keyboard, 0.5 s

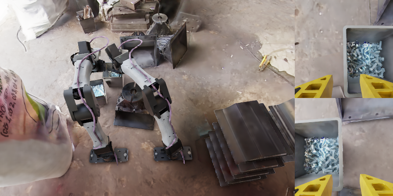R -150 743 644, -8 82 57, 100 8 2, 31. L -288 739 652, 6 82 57, 100 -9 3, 32. Camera 921, -1 86 51, 100 1 0

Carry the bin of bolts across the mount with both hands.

R> a9 f28 w18 i1 x1 L> d2 f35 w19 l1 x1
